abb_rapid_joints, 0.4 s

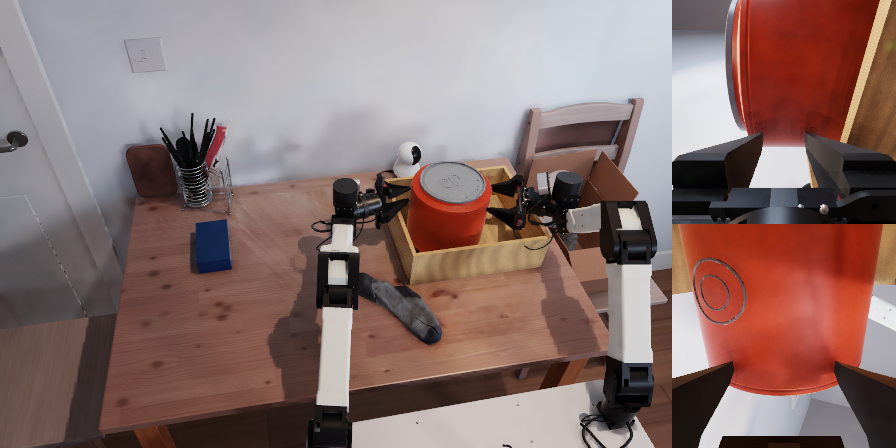R joints -9 135 88 37 -76 -9, 544 -213 153, 37 93 -2, -93 37 2, 88. L joints -15 161 136 24 64 -89, 606 -5 144, 22 -98 -1, -2 0 -100, 39. Camera -455 370 1113, 71 -13 -69, -18 -98 0
T_ROB_R: MoveAbsJ [-9.1,135.0,88.4,36.8,-76.4,-8.9], vmax, fine, tool0;
T_ROB_R: g_MoveTo 87.8;
T_ROB_L: MoveAbsJ [-14.6,160.9,136.4,24.0,64.1,-89.3], vmax, fine, tool0;
T_ROB_L: g_MoveTo 39.3;

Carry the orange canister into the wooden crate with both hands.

T_ROB_R: MoveAbsJ [-9.9,134.5,88.6,34.9,-79.0,-10.2], vmax, fine, tool0;
T_ROB_L: MoveAbsJ [-14.6,161.0,135.7,24.4,67.0,-89.3], vmax, fine, tool0;
T_ROB_L: g_MoveTo 37.5;
